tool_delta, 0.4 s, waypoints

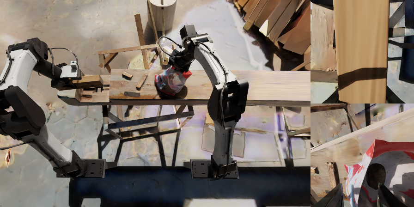R 88 719 430, -42 90 10, 82 42 -38, 39. L -372 708 340, 34 94 1, 9 -2 -100, 31. Camera 812, 1 95 32, 100 -1 0

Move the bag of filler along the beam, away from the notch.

R501499501500500501499 L500500500500500500469
